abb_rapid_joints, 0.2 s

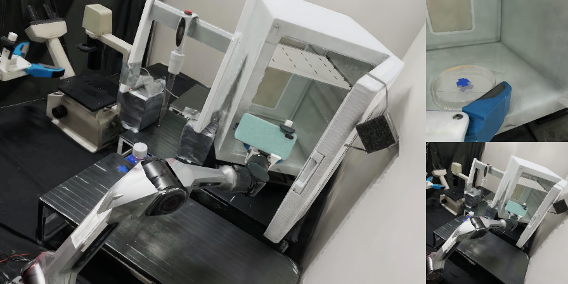R joints -27 124 -104 96 37 33, 675 -136 85, 98 14 -17, 14 -99 -2, 113. Camera -257 -303 631, 79 28 -54, 49 -82 29
MoveAbsJ [-26.7,124.3,-103.6,96.5,36.9,33.0], vmax, fine, tool0;
g_MoveTo 112.6;

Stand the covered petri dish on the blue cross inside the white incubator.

MoveAbsJ [-29.0,117.9,-99.2,92.0,38.2,37.0], vmax, fine, tool0;
g_MoveTo 114.0;
